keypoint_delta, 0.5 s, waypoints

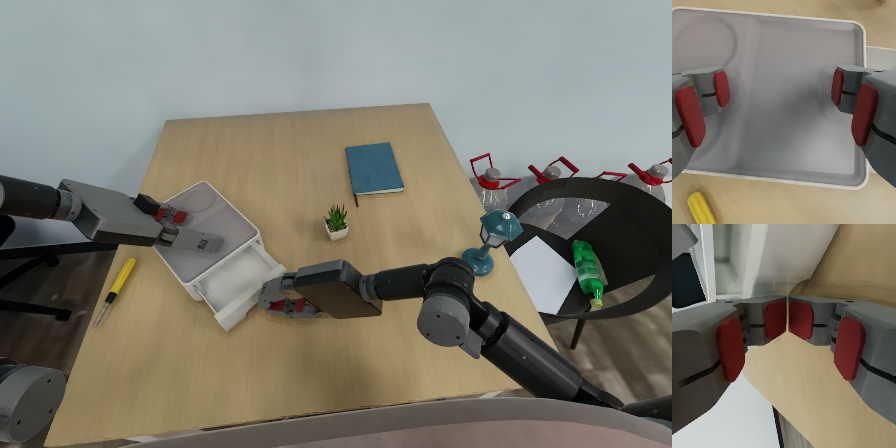R -160 663 300, -80 58 16, 57 82 -11, 6. L -320 594 450, 37 82 45, 76 1 -65, 106. Base. Head -7 51. Camera 697, 0 79 62, 100 0 0

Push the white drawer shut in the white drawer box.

R459500543502504499496496500 L500500500 B500500500 E501500
